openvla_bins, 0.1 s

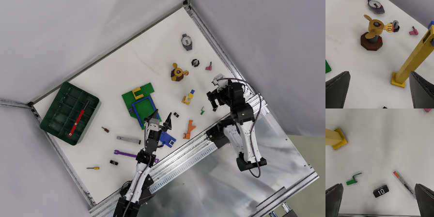R 275 -75 1219, -39 -45 80, 81 -58 7, 85. L 3 22 1191, 28 -95 15, 93 23 -29, 67. Camera 1425, 0 -8 -100

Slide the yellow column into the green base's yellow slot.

128 128 128 127 127 129 255 136 125 135 130 125 131 184
